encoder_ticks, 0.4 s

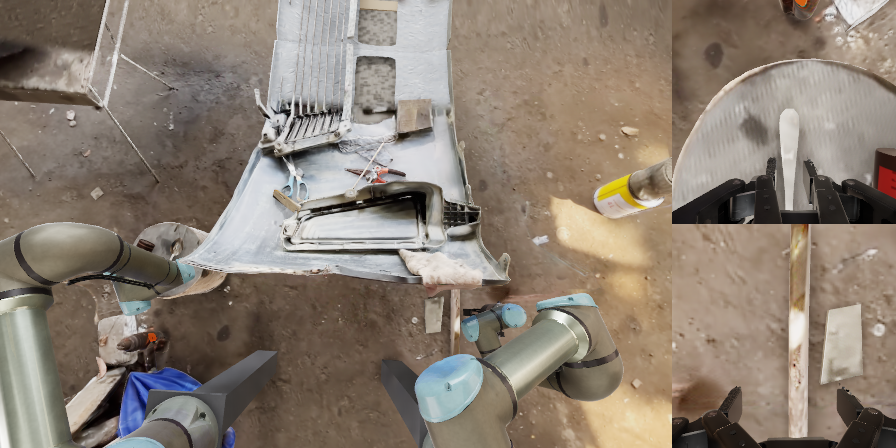R joints 23 31 69 -190 -90 -67, 275 -593 210, -1 0 -100, 0 100 0, 87. L joints 119 7 89 -187 -92 50, 362 628 376, 4 -1 -100, 33 94 0, 28. Camera 286 -15 1715, 21 1 -98, 7 -100 0
2306,2398,2830,-115,1020,1291,87,3406,2125,3059,-83,999,2615,28

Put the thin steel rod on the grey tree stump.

2306,2398,2830,-115,1020,1291,88,3403,2042,3146,-87,998,2613,27
